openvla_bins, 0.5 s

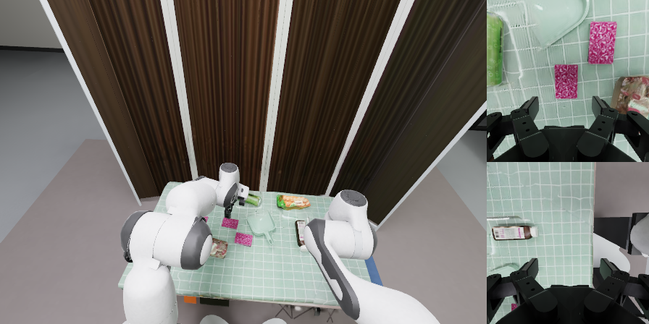R 299 332 849, -2 71 70, -8 70 -71, 85. L -67 249 1156, -3 69 72, -18 70 -69, 72. Camera 1142, 3 -69 -72

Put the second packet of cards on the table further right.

done
